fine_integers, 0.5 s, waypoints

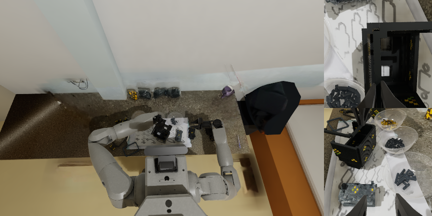R 464 -255 196, 15 90 -41, 99 -17 0, 31. L 455 -3 155, -12 -23 -97, -87 49 -1, 5. Camera 31 24 1465, 43 -2 -90, -4 -100 0
46409,-25536,19611,-16608,-13948,-10758,3052,45495,-250,15522,14724,-25135,2001,542

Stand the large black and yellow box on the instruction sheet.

46527,-25866,19810,-16739,-13955,-10873,3110,45499,-500,15196,14729,-25120,1986,0
